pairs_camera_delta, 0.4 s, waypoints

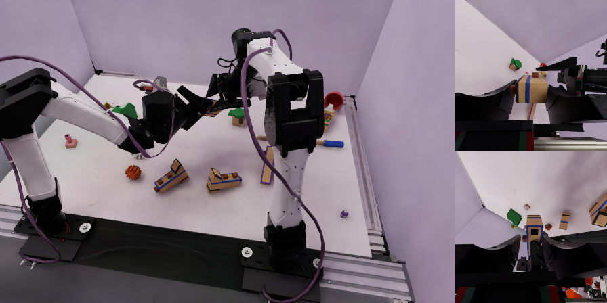R -42 -149 878, -39 40 83, 24 91 -32, 49. L -75 -134 881, 36 -61 70, 61 -42 -68, 59. Camera 727, 0 -70 -71

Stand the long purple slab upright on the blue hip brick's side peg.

R: position x=+42 y=+31 z=-25 rotation rx=+4.7 ry=+0.5 rz=-13.5 grip=+12 | L: position x=-7 y=+0 z=+5 rotation rx=+2.9 ry=-2.3 rz=+10.1 grip=-12
